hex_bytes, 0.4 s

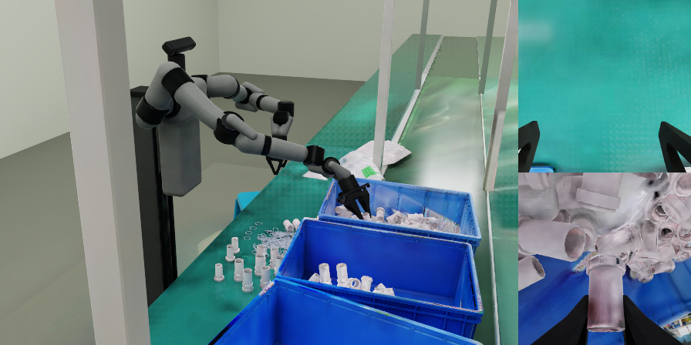R 331 717 1564, 43 77 -47, 90 -31 32, 23. L 77 708 1989, 1 100 -1, 32 1 95, 89. Camera 848, 0 34 94, 100 0 0

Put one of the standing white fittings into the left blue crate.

83F7D3857800800800DD5800800800800800800032
